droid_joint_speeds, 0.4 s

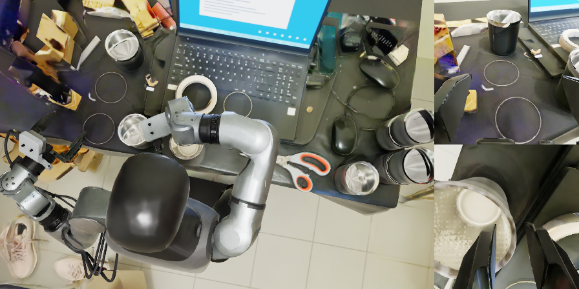R joints -118 -26 87 -11 48 60 52, 212 31 81, -6 6 -100, 88 47 -2, 23. L joints 12 18 78 -41 -23 51 -82, 153 285 135, 90 -33 -28, -33 -94 4, 82. Camera 90 -81 1007, 11 2 -99, 22 -98 0

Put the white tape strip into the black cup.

[-0.26, -0.25, -0.06, -0.16, 0.02, -0.07, 0.26, 0.70, 0.00, 0.00, 0.00, 0.00, 0.00, 0.00, 0.00, 0.00]
